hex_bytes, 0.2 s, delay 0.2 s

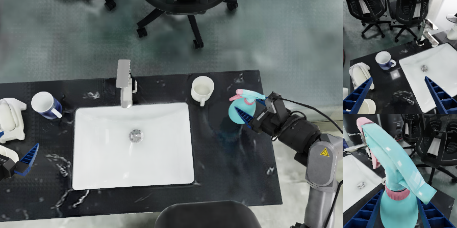R 232 856 322, -64 42 65, 71 0 70, 59. L -412 757 173, 26 58 77, 95 0 -31, 101. Camera 1015, 0 95 32, 100 0 0

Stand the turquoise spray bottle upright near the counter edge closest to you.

71964E6AF8838097D0D2B800800800800800800000
